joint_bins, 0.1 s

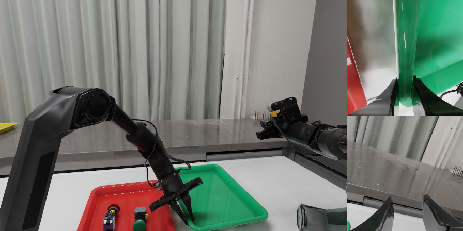R joints -34 40 -20 -69 -34 47, 266 -342 283, 100 -7 -4, -6 -95 31, 29. L joints -43 112 -67 -44 57 -17, 163 -38 51, -39 -38 -84, 6 -92 39, 14. Camera -266 91 434, 96 -20 -21, -20 -98 0

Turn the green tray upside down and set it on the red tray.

128 128 128 128 128 128 73 124 122 129 139 120 123 0
